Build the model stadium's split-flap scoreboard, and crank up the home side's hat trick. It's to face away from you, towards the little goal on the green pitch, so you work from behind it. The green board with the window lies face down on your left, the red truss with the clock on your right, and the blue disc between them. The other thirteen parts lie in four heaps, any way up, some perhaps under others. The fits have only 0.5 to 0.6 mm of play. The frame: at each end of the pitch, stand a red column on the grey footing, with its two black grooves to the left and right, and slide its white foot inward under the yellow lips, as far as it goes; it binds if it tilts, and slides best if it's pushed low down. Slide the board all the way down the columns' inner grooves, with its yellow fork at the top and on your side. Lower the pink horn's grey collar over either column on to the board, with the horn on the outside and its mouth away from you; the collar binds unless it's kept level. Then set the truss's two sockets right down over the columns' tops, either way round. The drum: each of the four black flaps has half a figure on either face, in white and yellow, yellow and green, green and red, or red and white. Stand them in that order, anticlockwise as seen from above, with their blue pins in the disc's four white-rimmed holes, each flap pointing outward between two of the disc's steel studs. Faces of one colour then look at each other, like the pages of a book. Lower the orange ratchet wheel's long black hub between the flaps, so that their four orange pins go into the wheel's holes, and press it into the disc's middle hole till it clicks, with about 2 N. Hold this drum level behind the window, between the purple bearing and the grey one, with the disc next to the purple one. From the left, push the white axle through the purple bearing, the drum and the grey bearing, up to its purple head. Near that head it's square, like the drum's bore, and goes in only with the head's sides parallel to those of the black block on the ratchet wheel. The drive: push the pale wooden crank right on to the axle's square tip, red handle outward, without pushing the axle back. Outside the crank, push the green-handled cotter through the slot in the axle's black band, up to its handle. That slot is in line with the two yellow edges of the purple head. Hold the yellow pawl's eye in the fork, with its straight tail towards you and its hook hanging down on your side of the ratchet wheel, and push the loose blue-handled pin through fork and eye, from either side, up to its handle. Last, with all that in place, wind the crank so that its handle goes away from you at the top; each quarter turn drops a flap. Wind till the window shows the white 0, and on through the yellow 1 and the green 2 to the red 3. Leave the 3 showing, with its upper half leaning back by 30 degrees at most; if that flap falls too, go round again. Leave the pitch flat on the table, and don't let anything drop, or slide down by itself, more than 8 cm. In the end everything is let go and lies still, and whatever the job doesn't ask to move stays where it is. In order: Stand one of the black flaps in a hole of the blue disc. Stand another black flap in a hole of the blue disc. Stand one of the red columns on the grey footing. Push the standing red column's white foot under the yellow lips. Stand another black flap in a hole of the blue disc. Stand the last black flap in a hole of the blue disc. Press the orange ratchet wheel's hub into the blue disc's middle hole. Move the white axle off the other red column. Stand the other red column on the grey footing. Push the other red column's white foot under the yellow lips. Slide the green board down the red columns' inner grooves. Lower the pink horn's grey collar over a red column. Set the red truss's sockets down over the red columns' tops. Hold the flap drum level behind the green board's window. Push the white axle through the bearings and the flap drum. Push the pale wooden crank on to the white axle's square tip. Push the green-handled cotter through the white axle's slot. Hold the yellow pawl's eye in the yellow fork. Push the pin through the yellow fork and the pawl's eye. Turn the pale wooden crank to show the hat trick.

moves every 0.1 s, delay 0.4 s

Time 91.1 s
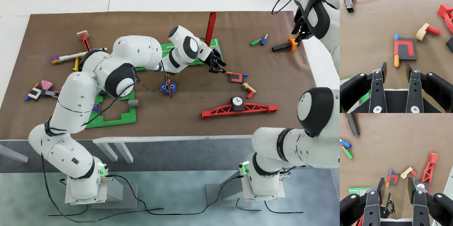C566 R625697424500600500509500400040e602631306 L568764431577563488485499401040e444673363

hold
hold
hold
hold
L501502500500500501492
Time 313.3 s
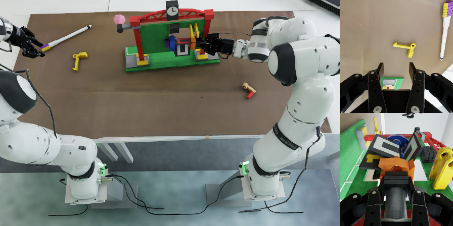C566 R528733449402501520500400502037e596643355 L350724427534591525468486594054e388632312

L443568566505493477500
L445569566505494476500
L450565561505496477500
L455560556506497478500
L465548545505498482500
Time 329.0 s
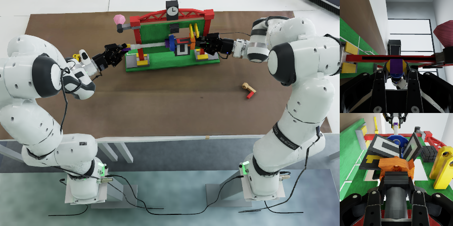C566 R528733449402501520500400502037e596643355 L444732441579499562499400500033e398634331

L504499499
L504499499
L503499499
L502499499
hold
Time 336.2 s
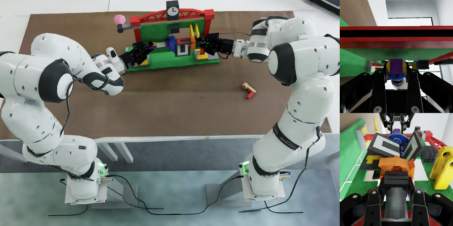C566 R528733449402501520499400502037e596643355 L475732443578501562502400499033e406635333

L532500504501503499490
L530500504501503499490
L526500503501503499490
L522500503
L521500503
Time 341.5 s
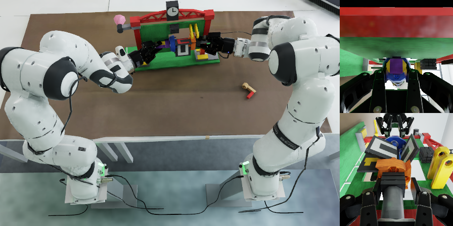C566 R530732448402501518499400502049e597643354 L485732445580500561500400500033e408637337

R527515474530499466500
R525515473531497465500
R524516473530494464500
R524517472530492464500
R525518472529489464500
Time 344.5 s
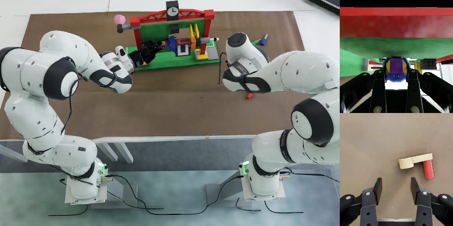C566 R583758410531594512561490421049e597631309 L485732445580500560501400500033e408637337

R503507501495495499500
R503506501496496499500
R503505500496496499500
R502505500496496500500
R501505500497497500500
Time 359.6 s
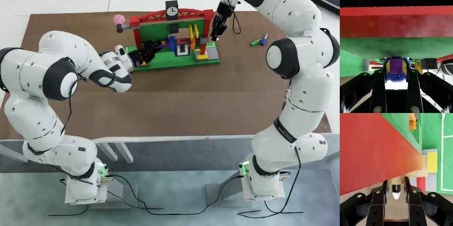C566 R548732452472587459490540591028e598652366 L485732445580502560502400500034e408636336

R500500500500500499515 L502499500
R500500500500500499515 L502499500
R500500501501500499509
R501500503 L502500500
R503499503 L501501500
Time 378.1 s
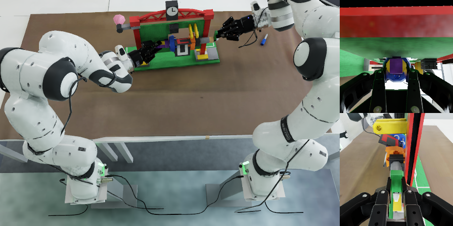C566 R551725452407534486486502599017e615645356 L485732445580502560502400500033e408636336

R499491499 L495509501
R501490499 L490509498
R503490498 L486508494
R511487498 L476508485497499503500
R519483497 L466506477497499503500
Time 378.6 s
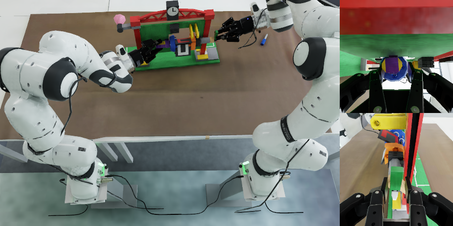C566 R551727453407535487487502599030e615645357 L486730445580499559501400498047e408636336

R532480499502500498500 L453507464493499508500
R542480499505500495500 L445506454490500513500
R549485502512499488505 L439513455485500520500
R552490503518499482505 L437518459482500525500
R551500505524497475507 L438528478481499526492
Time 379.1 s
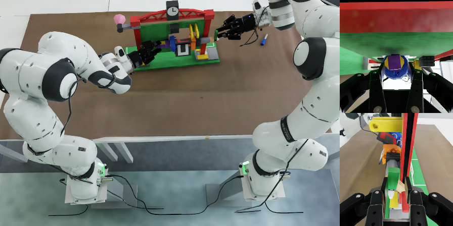C566 R553725455407535488487500599030e615645356 L483732442580501560502400499047e407635334

R550508507528497470500 L440537496481498526492
R548515508530495467505 L447546516484498522471
R548521506529494465500 L453551530485498519479
R548527503527492463505 L461553541487498516461
R549530502526491462500 L466557547488498515478
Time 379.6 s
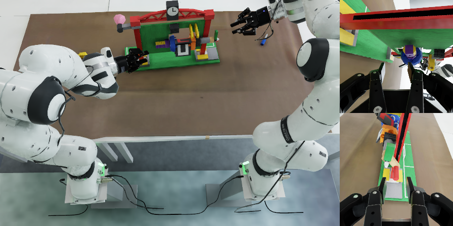C566 R572724460416553496484483597036e616643353 L467737431578531555526405516043e405631317

R549533501523490461500 L470556546489498512482
R550536501521489461500 L473553544490498511500
R550538500518487460500 L476543535492497509500
R551539500516487460500 L478534528494497507500
R548539500513487461500 L482524518495497505500
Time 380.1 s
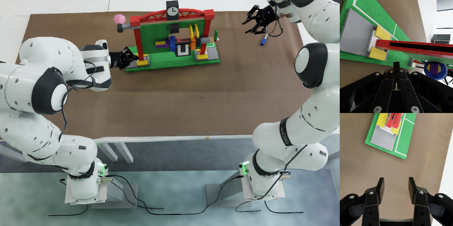C566 R590733469446583517462459583042e611639346 L455749438569553549545415529001e405632324

R545540502510488463500 L483518510496498504500
R540540503507490467500 L483514506497498504500
R536540505505492471500 L483513504497498504500
R531535504504494475500 L483513503497498503500
R527531504503495479500 L484513503497498503500
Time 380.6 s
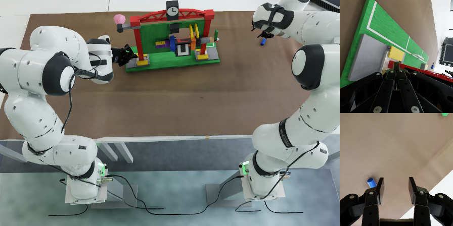C566 R609747474489594533429469563042e609638346 L452759448565560546550420533000e405637338

R520521503502497485500 L486511503497498502500
R515514503502498489500 L491509502498498502500
R510505504502500494500 L496505502
R507501502502501497500
R505499501 L502499500
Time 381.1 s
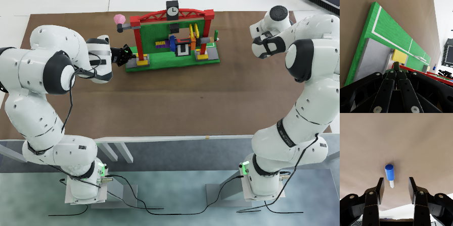C566 R622761477520589541415495552042e608643354 L449761449564562546551421535000e405637339

R504498500 L502498499
R504499499501503501500 L502499499
R503499499501503501500 L502499499
R503499499 L502499499
R502499499 L502499499
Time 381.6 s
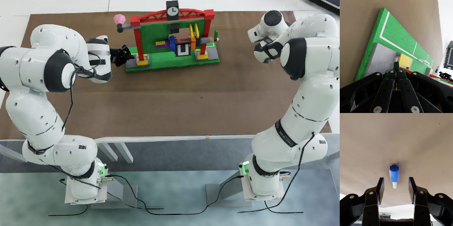C566 R624764478526587542413502549042e606644357 L447763450562563546551423537000e404638341

R502499499 L502499499
L501499499
hold
hold
hold
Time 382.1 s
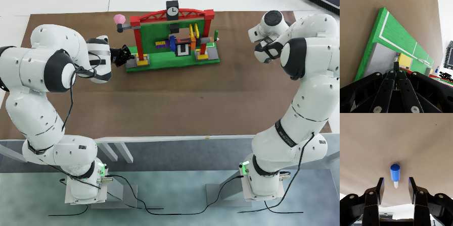C566 R625763478526587542414501551042e606644357 L447763450562563546552423537000e404638341

L501499500
L503499500
L506498500
L508498500
L510499501
L510499501
L511499502
L511500502
L511499502500500498500
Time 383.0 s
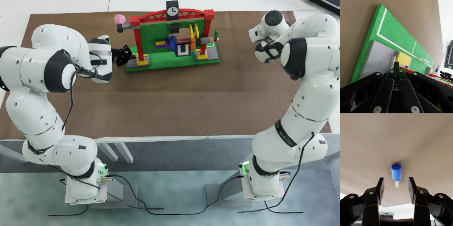C566 R625763478526587542414501551042e606644357 L449763449562564545552423537000e405638341

L511500502
L510500502
L513499501500501497500
L516498501500501497500
L516498501500501496500
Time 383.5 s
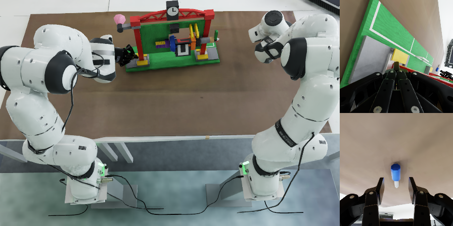C566 R625763478526587542414501551042e606644357 L452762449562564545553423537000e406638341

L517498501500501496500
L519498501500502496500
L519498501500502496500
L519498501500502496500
L519498501500502496500
L519498501500502496500
L519498501500502496500
L519498501500502496500
L519498501500502496500
L519498501500502496500
L519498501500502496500
L514498501500501497500
L509499500
L499499501499500498514
L489500501499499499500
L476498503495496500511
L466495503492495501500
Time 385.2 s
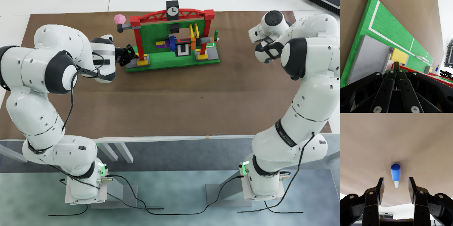C566 R625763478526587542414501551042e606644357 L453762449562564545553423537000e406638341

L455490505488491503506
L449484506485488505508
L448481505483485506516
L449481504482484506509
L448484503481482507517
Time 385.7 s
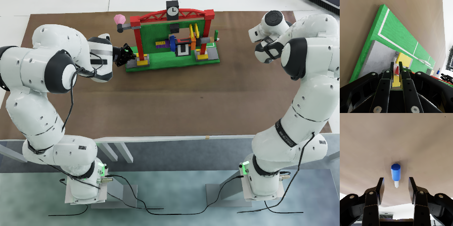C566 R625763478526587542414501551042e606644357 L447763450560568543552427544012e405638340

L445488503481481508510
L442492504480479509515
L440495503479478509507
L435499503478476510506
L431503504478474511500
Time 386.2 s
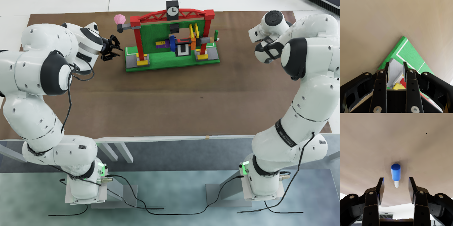C566 R625763478526587542414501551042e606644357 L428758453545582536547444569033e402636337

L426511506478471514500
L423519508478469516500
L427526509479470516500
L433529510481473516500
L448526509485479513500
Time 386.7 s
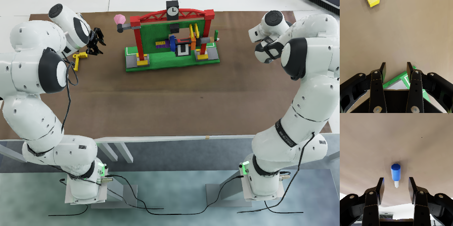C566 R625763478526587542414501551042e606644357 L404755455522594524527470592044e400636337

L461522507488484510500
L475516502492491507500
L484510498494495504500
L489507494495498502500
L491504492495499502500
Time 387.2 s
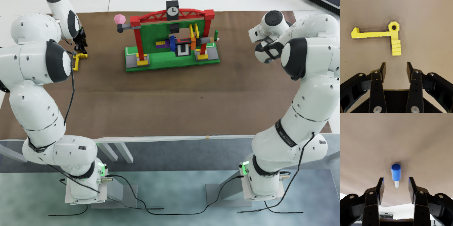C566 R625763478526587542414501551042e606644357 L381760458499600508496492600044e398641347

L491504492495499502500
L491504492495499501500
L492504494497500501500
L494504497
L497504499
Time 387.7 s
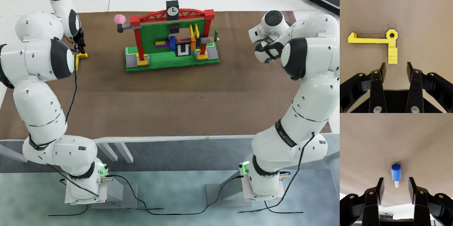C566 R625763478526587542414501551042e606644357 L378762459495600505491495599044e399643351

L500502499
hold
hold
hold
hold
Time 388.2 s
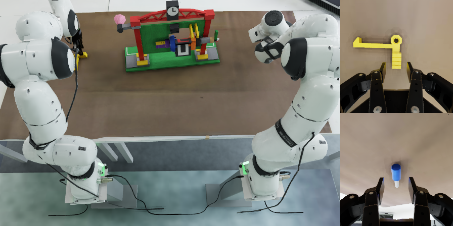C566 R625763478526587542414501551042e606644357 L375763458494600502490498599044e399644352

hold
L500502500
L500505500
L500511500
L499516500
L499516501
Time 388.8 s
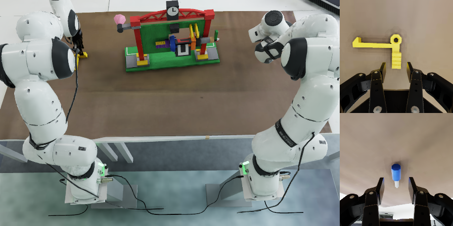C566 R625763478526587542414501551042e606644357 L376763458494600502490498600044e399644352

L499516502
L500515502
L500514502
L500513502
L501513501
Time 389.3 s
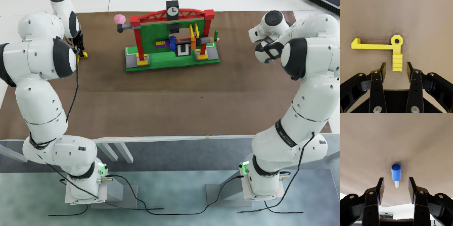C566 R625763478526587542414501551042e606644357 L375766457494600500491499600044e399645353

L501513501
L501511501
L502509501
L502507501
L502505501
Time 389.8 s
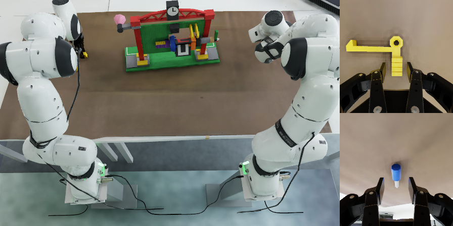C566 R625763478526587542414501551042e606644357 L375770457493600500491499600044e399646355

L502504501
L502504501
L502504501
L503504500
L502503499
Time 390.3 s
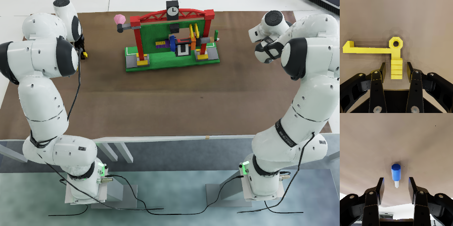C566 R625763478526587542414501551042e606644357 L375772458492600500491499600044e399647356

L502501499
hold
L502499499
L502499500
L502499499
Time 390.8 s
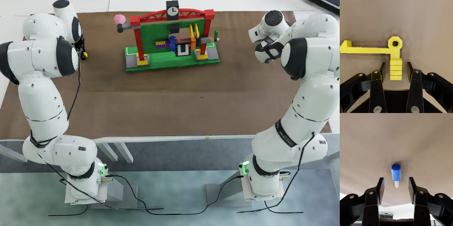C566 R625763478526587542414501551042e606644357 L375773458493600502491498600044e399647356

hold
hold
hold
hold
hold
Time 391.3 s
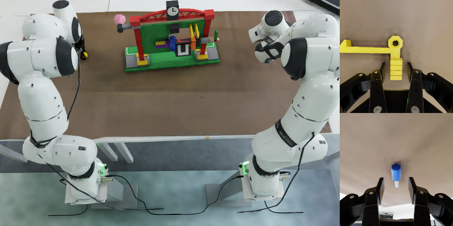C566 R625763478526587542414501551042e606644357 L375774458494600502491498600044e399647356

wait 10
L500500500499500500460
L500500501499500500460
L500500501499500500460
L500500501499500500474
L500500501499500500479
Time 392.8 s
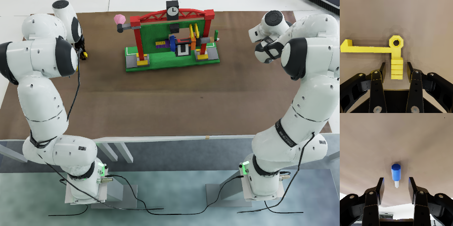C566 R625763478526587542414501551042e606644357 L375773458494600502491498600043e399647356

L500500501499500500479
L500500501499500500479
hold
hold
L499500502
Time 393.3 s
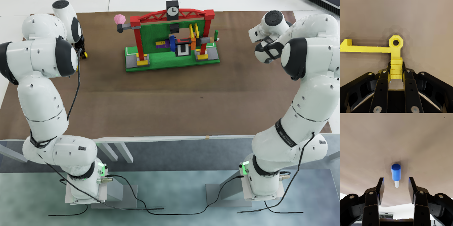C566 R625763478526587542414501551042e606644357 L375773458494600502491498600021e399647356

L499501502
L499498501
L499496501
L504486496501501499490
L509477492501502498490
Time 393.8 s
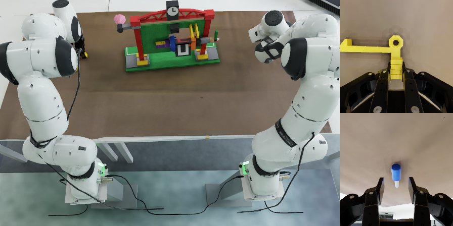C566 R625763478526587542414501551042e606644357 L375773457495600501491499600021e399647356

L520464479502504495490
L531453468503506492490
L544447454504509488490
L552445442505510486490
L557446436506511485490
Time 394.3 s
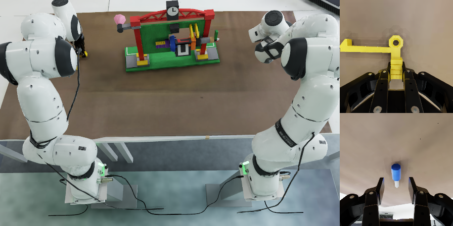C566 R625763478526587542414501551042e606644357 L376770458495600501492498600021e399646354

L559448434506512484490
L561450435507512484490
L562452437508512484490
L563454440509512484490
L565455442510512483490
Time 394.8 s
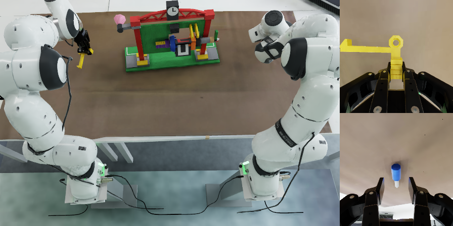C566 R625763478526587542414501551042e606644357 L393752447511599506502494600021e399636336

L567457445511513483490
L568458447512513482490
L570461450514513482490
L571462453514512481490
L573465458516512481490
